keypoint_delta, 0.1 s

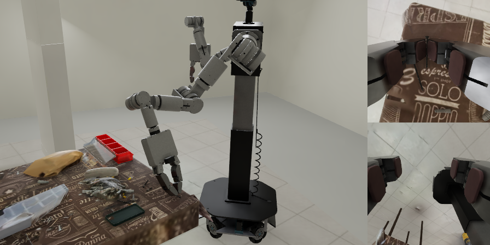R 121 661 2724, 0 100 -2, 98 0 -22, 101. L -35 853 1410, 32 91 -27, -64 0 -77, 16. Base. Head 53 44. Camera 864, 0 34 94, 100 0 0

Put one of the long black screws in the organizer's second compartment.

R500500500500500500500500500 L503494503503499504497499498 B500500500 E499500
